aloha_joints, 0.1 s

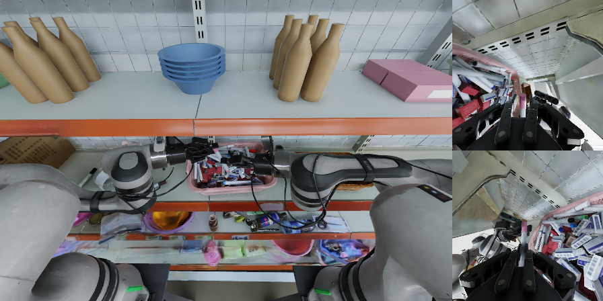R joints 105 -88 -125 -162 -33 194 -28, 372 13 160, 25 95 -20, 45 -30 -84, 13. L joints -93 -89 119 -162 18 189 20, 424 54 175, 37 -91 -18, -14 -25 96, 34. Camera -28 0 622, 70 1 -71, 1 -100 -1
[-1.619, -1.556, 2.073, -2.831, 0.322, 3.291, 0.346, 0.38, 1.830, -1.543, -2.179, -2.821, -0.582, 3.384, -0.492, 0.15]

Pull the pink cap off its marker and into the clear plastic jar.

[-1.615, -1.555, 2.075, -2.833, 0.322, 3.289, 0.347, 0.00, 1.830, -1.543, -2.179, -2.821, -0.583, 3.382, -0.492, 0.00]
